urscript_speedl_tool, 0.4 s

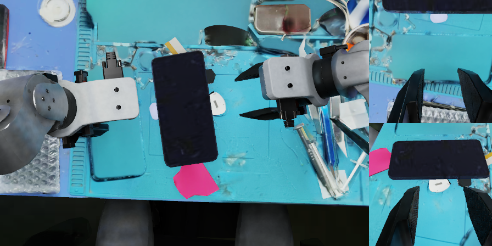R 71 650 82, -81 58 -11, -13 2 99, 44. L -121 641 59, 28 96 4, 14 0 -99, 33. Camera 715, -2 100 7, 100 2 0

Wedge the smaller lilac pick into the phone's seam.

speedl(in_tool([0.001, -0.002, 0.001, 0.00, 0.00, 0.00]), a=5) # right
rq_move(116) # right
speedl(in_tool([0.000, 0.000, 0.000, 0.00, 0.00, 0.00]), a=5) # left
rq_move(154) # left
